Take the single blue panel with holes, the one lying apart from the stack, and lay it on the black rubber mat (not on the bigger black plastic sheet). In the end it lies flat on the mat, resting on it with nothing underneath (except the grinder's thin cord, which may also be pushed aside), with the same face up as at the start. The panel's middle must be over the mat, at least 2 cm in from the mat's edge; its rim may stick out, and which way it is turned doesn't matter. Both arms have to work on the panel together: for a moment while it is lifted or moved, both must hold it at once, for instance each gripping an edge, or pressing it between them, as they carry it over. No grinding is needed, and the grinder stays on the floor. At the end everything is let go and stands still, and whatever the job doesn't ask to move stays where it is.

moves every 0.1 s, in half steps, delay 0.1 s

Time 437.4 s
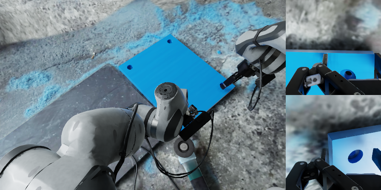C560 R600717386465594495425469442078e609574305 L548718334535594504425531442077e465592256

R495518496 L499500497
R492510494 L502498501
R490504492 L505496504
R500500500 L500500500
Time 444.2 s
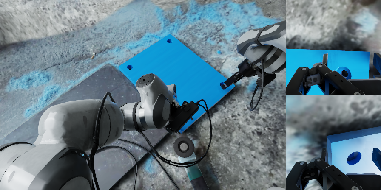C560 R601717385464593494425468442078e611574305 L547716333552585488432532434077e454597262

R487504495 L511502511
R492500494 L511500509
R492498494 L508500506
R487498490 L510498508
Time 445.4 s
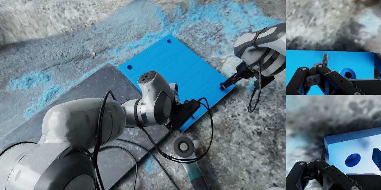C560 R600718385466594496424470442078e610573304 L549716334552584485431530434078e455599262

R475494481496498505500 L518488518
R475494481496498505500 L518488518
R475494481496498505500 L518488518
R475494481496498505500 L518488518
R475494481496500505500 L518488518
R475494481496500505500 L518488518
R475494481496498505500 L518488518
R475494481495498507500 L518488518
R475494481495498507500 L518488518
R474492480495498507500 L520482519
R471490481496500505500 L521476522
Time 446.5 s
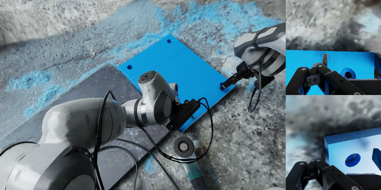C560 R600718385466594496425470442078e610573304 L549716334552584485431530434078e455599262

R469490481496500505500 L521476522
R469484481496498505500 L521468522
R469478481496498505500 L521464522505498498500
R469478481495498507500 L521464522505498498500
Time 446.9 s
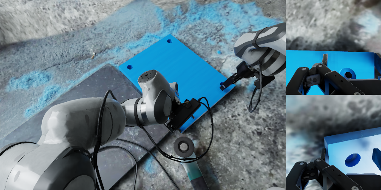C560 R600716385467594496424471442079e610573303 L549715334551584484431530434078e455598262

R470480479495498507500 L521468522505496498500
R470490479495498507500 L521476522504496495500
R470494479496498505500 L521480522506496496500
R470494479495498507500 L521480522506496496500
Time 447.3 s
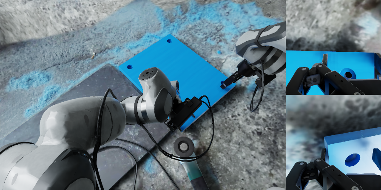C560 R600714385466594496424471442079e611571302 L549713334551585484430529434078e455597261

R470494479495498507500 L521480522506496496500
R470494479495498507500 L521480522506496496500
R470494479495498507500 L521480522506496496500
R470494479495498507500 L521480522506496496500
R470494479495498507500 L521480522506496496500
R470494479495498507500 L521480522506496496500
R470494479495498507500 L521480522506496496500
R470494479495498507500 L521480522506496496500
R470494479495498507500 L521480522506496496500
R470494479495498507500 L521480522506496496500
R472486480495498507500 L521472522506496496500
R471480481495498507500 L521466522506496496500
R469474481495498507500 L521460522506496496500
R469474481496498505500 L519460521505496493500
R469474481496498505500 L519460521505496493500
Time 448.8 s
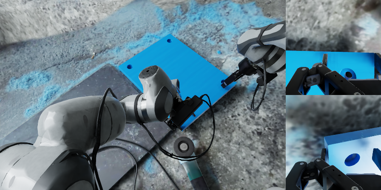C560 R600712385466594496425470441079e612570301 L548710334550585484430529434078e455595260

R469472481496498505500 L519460521504498495500
R469472481495498507500 L519460521506498496500
R469474481493500506500 L519462521506496496500
R469484481493500506500 L521472522504496495500
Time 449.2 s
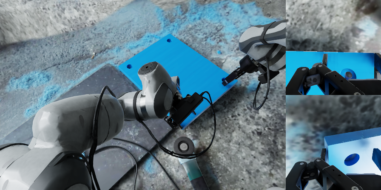C560 R599707385466594497424471441079e613569298 L548706334551585484430529435078e455593259

R470490479496498505500 L521478522504496495500
R472494480496498505500 L522482520504496495500
R472494480495498507500 L522482520507496494500
R472494480495498507500 L522482520507496494500
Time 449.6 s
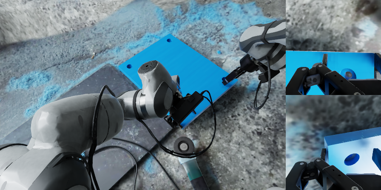C560 R599707385466594497424471442079e613568298 L548705335550585484430529434078e455593259

R472494480495498507500 L522482520507496494500
R472494480495498507500 L522482520504496495500
R472494480495498507500 L522482520504496495500
R472494480495498507500 L522482520504496495500
R472494480495498507500 L522482520504498495500
R472494480495498507500 L522482520504498495500
R471494481495498507500 L522482520504496495500
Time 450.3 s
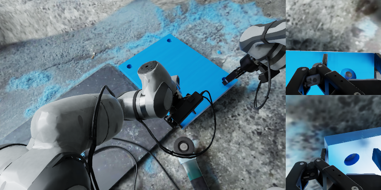C560 R599707385466594496424471442079e613568298 L548705334551585484430529434078e455593259

R471494481495498507500 L522482520506496496500
R471494481495498507500 L522482520506496496500
R470492479495498507500 L518482518506496496500
R471492477495498507500 L515482517506496496500
R468492474495498507500 L511480515506496496500
R468492474496498505500 L508480516504498495500
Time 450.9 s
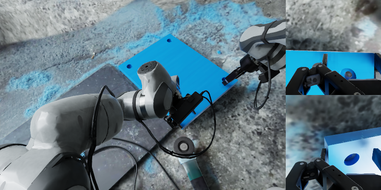C560 R599707385466594496425470442079e613568298 L547705334550585484431529434078e454592259

R466490473496498505500 L508480516505498493500
R468490474496500505500 L511480515505496493500
R468490472496500505500 L511480515506496496500
R468490474496498505500 L511480515506496496500
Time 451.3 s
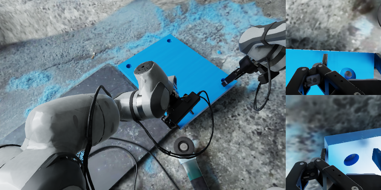C560 R598706383466594496424470442078e613567296 L545704334551585484431530434078e453591258

R466492473496498505500 L508480516506498496500
R466492473495498507500 L508480516504498495500
R466490473496498505500 L509480515504496495500
R468490474498500506500 L511480515504496495500
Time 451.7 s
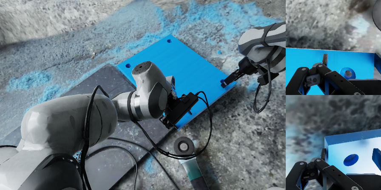C560 R597706381466594496425470442078e613567295 L543704333551585484430529434078e452590258

R469496476496500505500 L515486515506496496500
R474500480496498505500 L519490517506498496500
R475504483495498507500 L521496517506498496500
R476508484497498507500 L521498517504496495500
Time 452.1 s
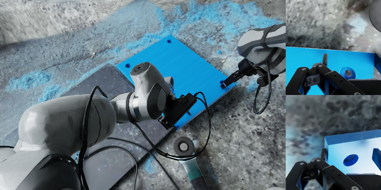C560 R596707380466594496424470442078e613566295 L542704333551585484430529434078e452590257

R476510486497498507500 L521498517504496495500
R478510486 L521494517504496495500
R477512488 L519490517506498496500
R477516488 L519490517506498496500
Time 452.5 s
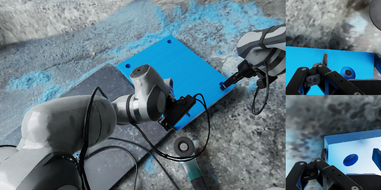C560 R596709380465594495425469441078e613567297 L542707333551585484431530434078e452591258

R479520489 L517494516504496495500
R479520489 L517494516504496495500
R478516491 L515494515
R478514491 L514496514
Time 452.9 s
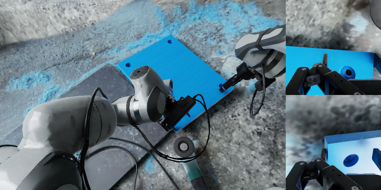C560 R597713379465594495425469441078e612569299 L542708333552584485431530434078e452591258

R480512492 L514496514
R480510492 L514496514
R490502498 L504502506
R500498504 L496508498
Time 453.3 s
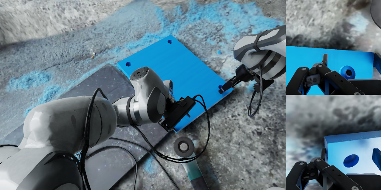C560 R597716379465594495425469441078e611571301 L543709333552584485431531434078e451592259

R494498500 L496508498
R488498493500502500500 L500504500
R478498484 L501496503500502500500
R470496479 L496494500
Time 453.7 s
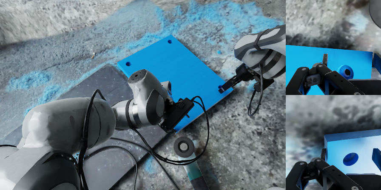C560 R597716380465593495425469442078e611571301 L542709332553584487432533434077e451592259

R467494475497502503500 L487498499499504502500
R465496475496502505500 L486498498
R465496475 L486500498502504501500
R465496475498502506500 L486500498
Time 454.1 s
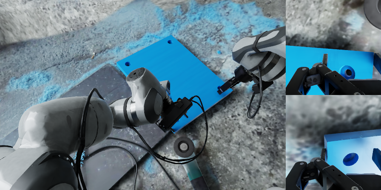C560 R595715378466594496424470443079e611569299 L540709332552584485431532435077e450591258

R465496475498504504500 L484500498500502500500
R461496473496502505500 L484500496500504500500
R464494476497502503500 L486498496
R466494477 L488496497500502500500
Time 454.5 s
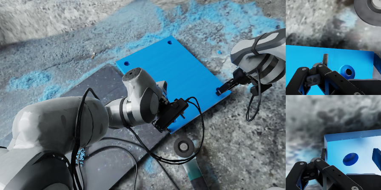C560 R593715376465594497422470445079e611568297 L536709331552584484429532437077e448590258

R464496476498502504500 L486498496500504500500
R464496476498502506500 L486498498
R465496479498502506500 L487498499501502498500
R465498479 L488498497503504499500
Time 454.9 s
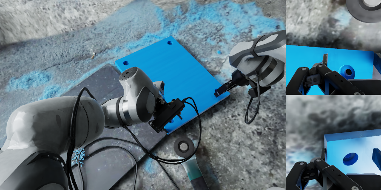C560 R591715374465594498421469447079e611568296 L533709331551584483428532439077e447589257

R481500488 L489502495
R496500498 L492504494
R503498503497500503500 L493492495
R508498508 L493480495
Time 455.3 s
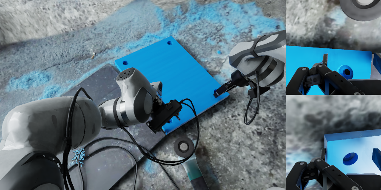C560 R590715373464593497421468447078e611567296 L531709330551584483427533440077e445588256

R509498519497500501500 L487456495
R507498529495500502500 L480442492
R497500538493500501500 L466438492
R485502537494498500500 L460442492
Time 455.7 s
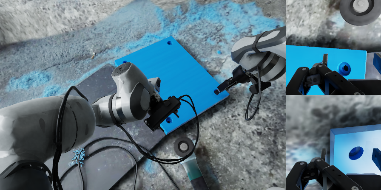C560 R591714377463593495422466448078e611569298 L528699329551584483427533440077e444582252

R479504535 L460446492
R481504535496500500500 L454454485
R482504534493500501500 L446462478
R480502537494498500500 L443468476
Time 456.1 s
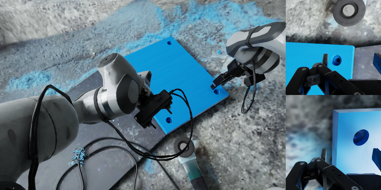C560 R587714384463593491422464449078e608573303 L519688327551584483427533440077e441574243

R480502537496498500500 L445466477
R479502535496498500500 L445466477
R483504536493498501500 L444468474
R483504536493500501500 L442472474
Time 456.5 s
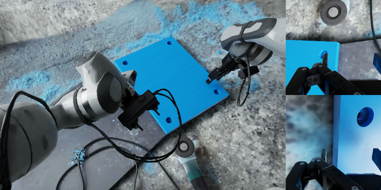C560 R583715391463592487423462449078e606578308 L506681322551584483427533440077e440568234

R480504537 L442472474
R479502535496498500500 L441472475
R477502534494498500500 L442476474
R480502537493498501500 L441482471
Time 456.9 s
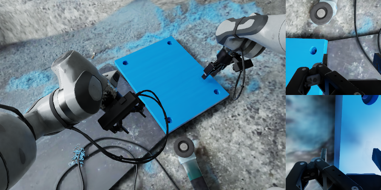C560 R579715398463592483423460450078e605584313 L494675317552584483427533440077e440562225

R480504537 L439486470
R477502534496500500500 L438484472
R475500529496500500500 L446486473
R479500524496498500500 L455488477
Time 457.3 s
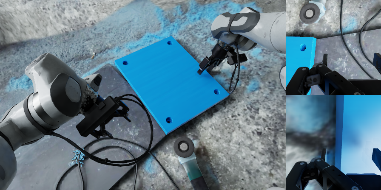C560 R574716405463591480423458451078e604590318 L481672312552584483427533440077e443559217

R488500519 L466492484
R493500512 L478494491
R490500509497500501500 L482494490
R490500509 L482496490
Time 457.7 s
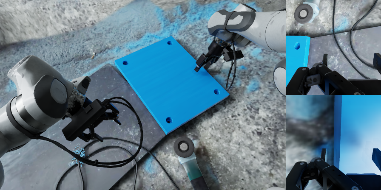C560 R572716408464591478424458451078e603593320 L474670308552584483427533440077e444558213

R491502511 L480494490
R492500508 L483496493
R493500506497500501500 L487496495
R492500508 L487496495
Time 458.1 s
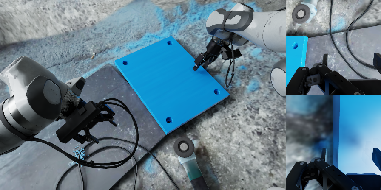C560 R570716410463590477424457452078e603595321 L471669307552584483427533440077e445557212

R494500508 L486496492
R495500507 L488496493
R497498503 L493498497
hold
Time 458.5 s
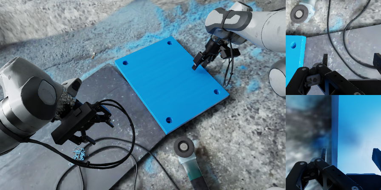C560 R569716411463590477424457452078e603597322 L469669306552584483427533440077e445557211

hold
hold
R490500498
R478498495500498500500
R475494492
